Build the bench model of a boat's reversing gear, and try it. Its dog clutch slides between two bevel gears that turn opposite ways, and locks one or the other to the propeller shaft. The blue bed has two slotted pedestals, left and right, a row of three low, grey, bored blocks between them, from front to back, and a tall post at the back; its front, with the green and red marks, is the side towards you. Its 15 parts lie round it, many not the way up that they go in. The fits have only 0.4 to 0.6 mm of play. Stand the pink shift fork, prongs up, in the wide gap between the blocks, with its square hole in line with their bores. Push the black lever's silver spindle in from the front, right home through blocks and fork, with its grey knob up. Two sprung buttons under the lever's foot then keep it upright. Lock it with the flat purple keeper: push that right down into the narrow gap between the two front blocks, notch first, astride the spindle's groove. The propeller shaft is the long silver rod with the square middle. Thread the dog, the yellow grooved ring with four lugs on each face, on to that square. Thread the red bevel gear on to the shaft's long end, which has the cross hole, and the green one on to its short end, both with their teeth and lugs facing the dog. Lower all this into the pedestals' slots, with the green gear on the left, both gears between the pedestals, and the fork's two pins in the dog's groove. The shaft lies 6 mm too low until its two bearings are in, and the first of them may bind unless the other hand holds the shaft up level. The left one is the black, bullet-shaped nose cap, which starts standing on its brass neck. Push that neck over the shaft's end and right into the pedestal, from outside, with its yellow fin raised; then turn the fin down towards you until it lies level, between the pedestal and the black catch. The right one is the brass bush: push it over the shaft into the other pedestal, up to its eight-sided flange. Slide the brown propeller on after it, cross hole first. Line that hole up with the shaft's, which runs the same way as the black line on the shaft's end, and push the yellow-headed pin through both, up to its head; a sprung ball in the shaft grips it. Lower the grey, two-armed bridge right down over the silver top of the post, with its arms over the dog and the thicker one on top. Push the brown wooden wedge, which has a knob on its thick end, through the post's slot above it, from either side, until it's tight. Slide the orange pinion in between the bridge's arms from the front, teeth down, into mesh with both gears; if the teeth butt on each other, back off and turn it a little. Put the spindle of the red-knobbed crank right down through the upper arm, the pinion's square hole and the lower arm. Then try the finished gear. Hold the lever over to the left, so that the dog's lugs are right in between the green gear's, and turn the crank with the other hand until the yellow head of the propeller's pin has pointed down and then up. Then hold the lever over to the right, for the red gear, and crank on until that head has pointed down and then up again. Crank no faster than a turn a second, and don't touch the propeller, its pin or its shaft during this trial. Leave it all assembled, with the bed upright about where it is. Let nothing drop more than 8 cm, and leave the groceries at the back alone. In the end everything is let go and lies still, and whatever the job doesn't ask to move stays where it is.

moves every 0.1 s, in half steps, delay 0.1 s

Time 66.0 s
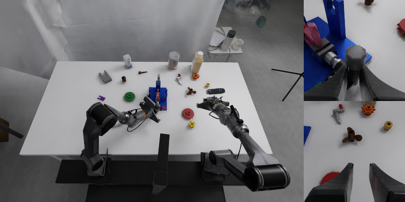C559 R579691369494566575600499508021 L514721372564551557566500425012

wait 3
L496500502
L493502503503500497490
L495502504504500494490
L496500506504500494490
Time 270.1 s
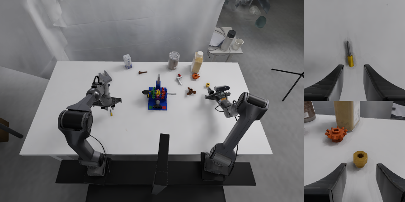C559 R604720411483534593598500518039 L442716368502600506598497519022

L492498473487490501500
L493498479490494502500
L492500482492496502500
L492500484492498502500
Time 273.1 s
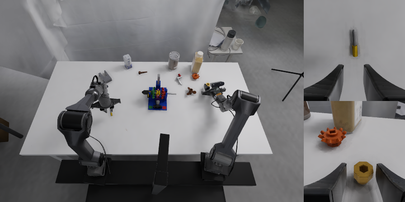C559 R601726423483535592598499519039 L441716365502600500597498524022

R499498518
R502496510501500502500
R503494507
R502494508
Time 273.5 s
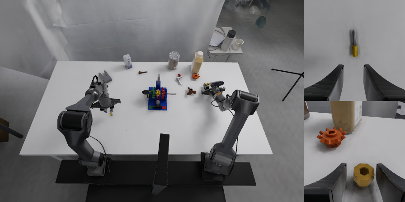C559 R601726424483535592598499519039 L441716365502600500597498524022

R502494508
R502494508
R500496504
R499498503
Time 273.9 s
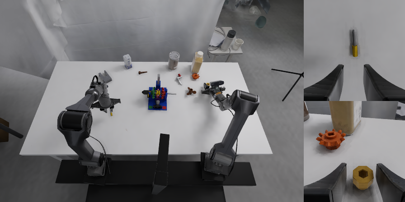C559 R601726425483534592598499519039 L441716365502600500597498524022

hold
hold
R500498500502500499461
R500498500500500500461
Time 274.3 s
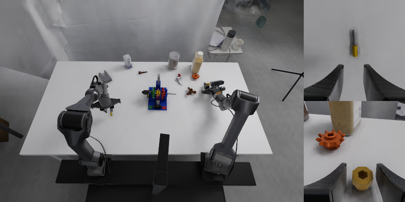C559 R601726425483534592598500519032 L441716365502600500597498524022

R500498500500500500475
R500500500500500500475
R500500500500500500475
R497482497
R493466494500498500490
R497452499499504503490
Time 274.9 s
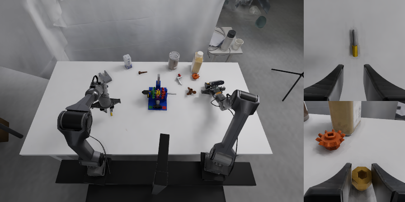C559 R601725425483536592598500519026 L441716365502600500597498524022

R503440505499510507490
R508450512493522514490
R512464516488530521490
R515476513483536525490
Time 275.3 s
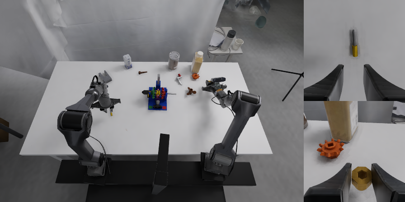C559 R602720426489540591599506510026 L441716365502600500597498524022

R516478510483538525490
R511474504484536527490
R506472499485536529490
R500472496486536531490
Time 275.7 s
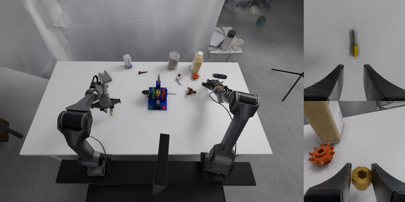C559 R603719426499549587598517491026 L441716365502600500597498524022

R496472491485534534490
R491472486485534534490
R488474484485532534490
R480476481485530534490
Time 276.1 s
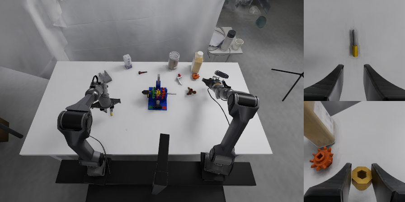C559 R602718423507561579589532467026 L441716365502600500597498524022

R475476479484530536490
R469478475484530536490
R465480472484528536490
R460482470482526537490
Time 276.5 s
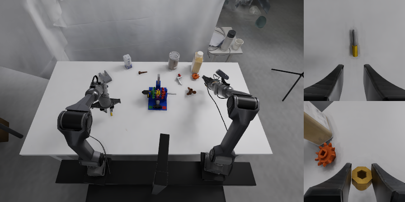C559 R598717418507572569574543448026 L441716365502600500597498524022

R454482468483526539490
R448484469483524539490
R444486469483524539490
R439486469480524538490
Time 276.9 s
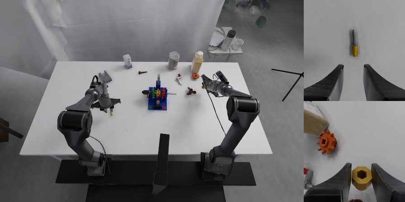C559 R590716412501581559557548433026 L441716365502600500597498524022

R436488466480522538490
R434488467478522539490
R431490466478520539490
R428492467478522539490
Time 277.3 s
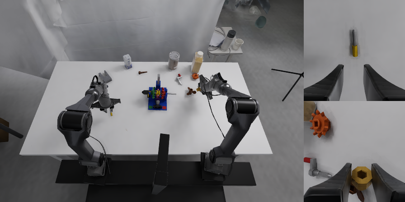C559 R581717407492587549539548422026 L441716365502600500597498524022

R424494469478520539490
R422494470476520540490
R420496471476520540490
R421500472476520538490
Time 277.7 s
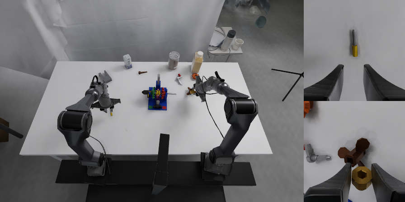C559 R569716401477590538518542411026 L441716365502600500597498524022

R427504476476518533490
R442506480479514527490
R451506485483512521490
R457506489488510517490
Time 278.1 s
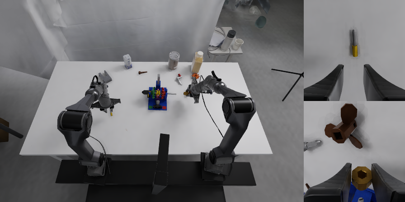C559 R559717398467590530504533406026 L441716365502600500597498524022

R461504492489508514490
R466502494490506511490
R471502494492504510490
R477502493493504510490
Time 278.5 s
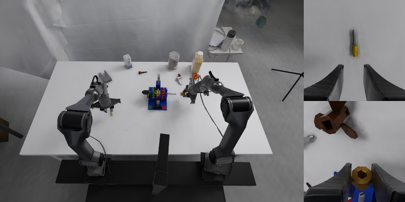C559 R555718397464589528498529404026 L441716365502600500597498524022

R478500495494502507490
R476500496496502506490
R474500496495502504490
R479498497
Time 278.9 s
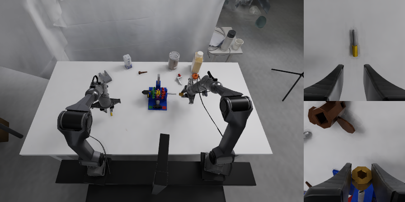C559 R553718397462589526497527404026 L441716365502600500597498524022

R486498498
R492498497
R495498498
R495500498
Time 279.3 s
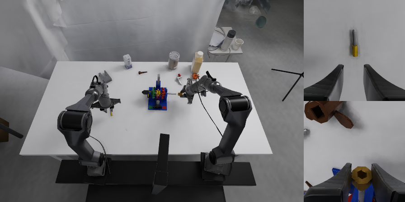C559 R552718397462589526495527404026 L441716365502600500597498524022

R495500498
R495500498
R495500498
R496498500
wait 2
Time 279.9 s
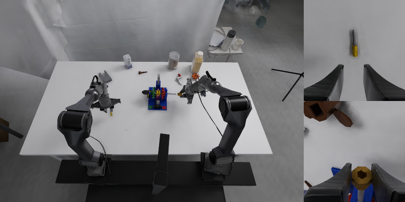C559 R551718397462589526496526404026 L441716365502600500597498524022

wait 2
R497500497
R494500496501500497490
R492500497
R493500499
hold
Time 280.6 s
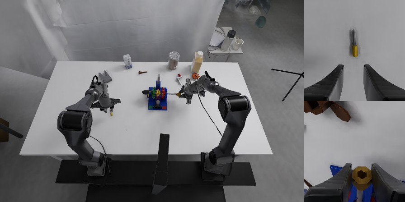C559 R549718396461589525496525403026 L441716365502600500597498524022

hold
hold
hold
hold
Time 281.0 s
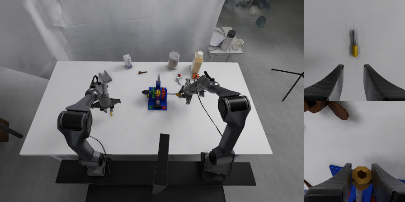C559 R549718396461589525495525403026 L441716365502600500597498524022

hold
hold
hold
hold
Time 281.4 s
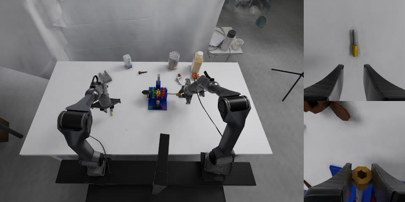C559 R549718396462589525496526403026 L441716365502600500597498524022

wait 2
R497498499
R495498498
R488500499
R485502500
R484504499499500498490
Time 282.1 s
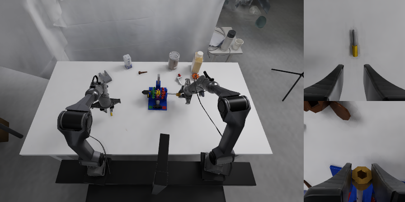C559 R549718396463589526496526404026 L441716365502600500597498524022

R479502497
R500500500500500500490
hold
hold
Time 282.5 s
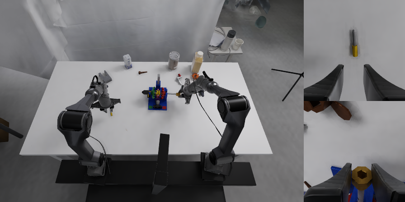C559 R549718397464589527495527404026 L441716365502600500597498524022

hold
hold
R494500501
R492500502
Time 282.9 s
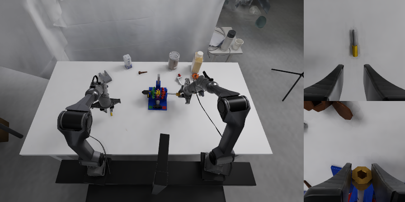C559 R549718397464589527496527404026 L441716365502600500597498524022

R491496500
R491492500
R490490498
R490488498
R491490500
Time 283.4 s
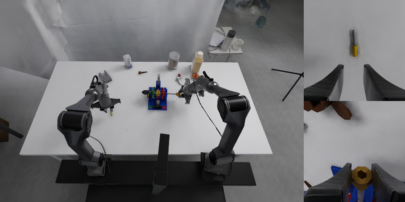C559 R548718397464589526494526404026 L441716365502600500597498524022

R491490500
R492494502
R493498503
R491502504
R491504504502500499490
R490502502
R492502502
R492502502
R492502502
R492502502
R500500500
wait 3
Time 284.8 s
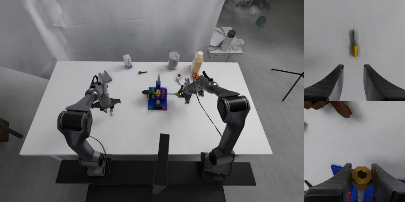C559 R548718397464589527495527404026 L441716365502600500597498524022

R495502498498498501490
R492504497496496500490
R486504498496494500490
R482502499496494500490
R482504499496496500490
R484504499
R488502499
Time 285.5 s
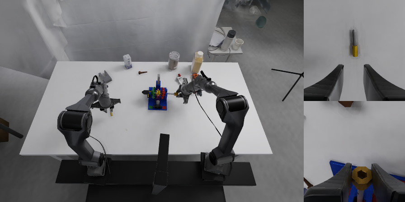C559 R545718397463589526497527404026 L441716365502600500597498524022

R490502498497498497490
R491500500496498495490
R491500500496498495490
R491498500
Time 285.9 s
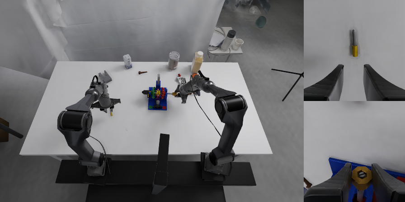C559 R542718397463589526497526404026 L441716365502600500597498524022

R491496500497500497490
R491496500
R488496499497498495490
R488496499
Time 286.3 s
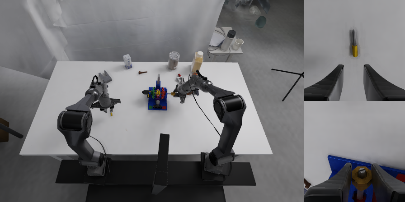C559 R540717397465590525498526403026 L441716365502600500597498524022

R489496501
R486496498
R481496498497498497490
R487496500
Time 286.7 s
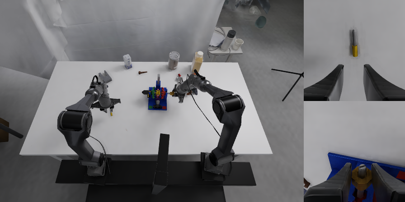C559 R537716397466591525498526403026 L441716365502600500597498524022

R489498501497500495490
R489498501
R491498500
R491500500
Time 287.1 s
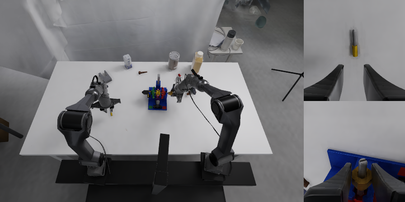C559 R536716397468591525498526403026 L441716365502600500597498524022

R488500499
R489498501
R490496502501498502490
R490496502
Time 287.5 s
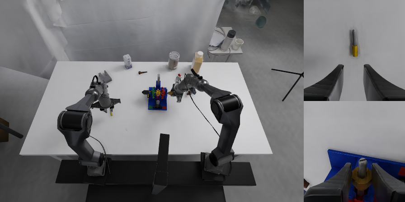C559 R536716397468592525498526403026 L441716365502600500597498524022

R490498502
R490498502
R490498502
R490498502
R492498502
R492498502
R502498504
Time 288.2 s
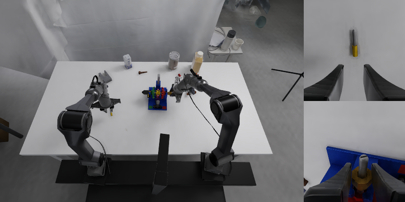C559 R534716397467591525499526403026 L441716365502600500597498524022

R506498504
R507498501
R507498501
R505500502
R504500500
hold
R500500500
R496502500499502498490
R489502501
R486502502
R487502501
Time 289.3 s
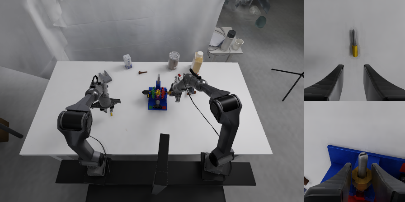C559 R534715397468591525498526403026 L441716365502600500597498524022

R484500503
R478500504
R500500500
R500500500
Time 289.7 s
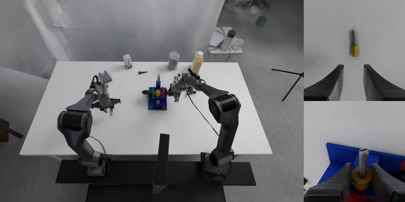C559 R532715397468592524499525403026 L441716365502600500597498524022

hold
hold
hold
R496500500500500500509
R489500501500498500500
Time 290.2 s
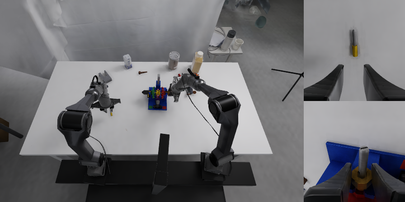C559 R532715397468591524499525403026 L441716365502600500597498524022

R491500500
R489500501
R486500502
R481498502501500502500
R477496502500500504500
